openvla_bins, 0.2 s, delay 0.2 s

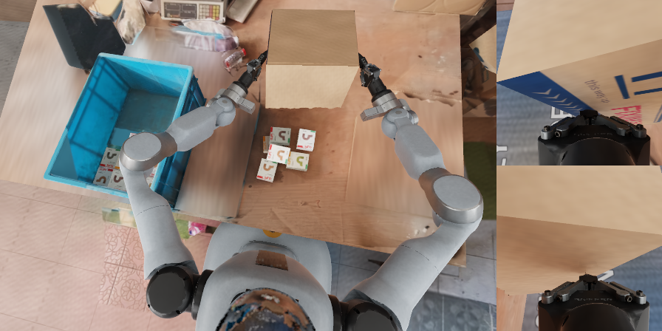R 402 -406 917, -36 -91 22, -9 -20 -98, 0. L 73 -435 957, 57 -81 13, 7 21 98, 0. Camera 1059, -7 -27 -96

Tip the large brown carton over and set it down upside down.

128 128 128 129 129 128 0 128 128 128 128 128 128 0
